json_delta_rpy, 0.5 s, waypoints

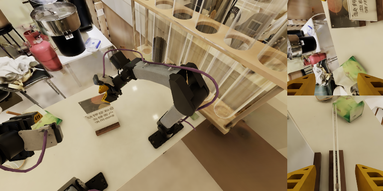R 280 -41 185, 16 85 -51, 98 -20 -1, 44. L 180 169 323, 59 -44 -68, -64 27 -72, 45. Camera -123 4 705, 46 -33 -83, -58 -81 0

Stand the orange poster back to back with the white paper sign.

{"right": {"position": {"x": -10.5, "y": -51.2, "z": 44.8}, "rotation": {"roll": -0.1, "pitch": 0.0, "yaw": 0.3}, "grip": 0.48}, "left": {"position": {"x": 0.0, "y": 0.0, "z": 0.3}, "rotation": {"roll": 0.0, "pitch": -0.1, "yaw": 0.0}, "grip": 0.48}}
